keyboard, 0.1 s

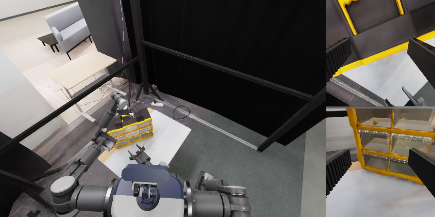R -255 1123 524, -64 29 71, 74 0 67, 73. L -307 975 720, -1 98 18, 100 0 1, 73. Camera 1355, 0 76 65, 100 0 0

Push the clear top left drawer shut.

esc
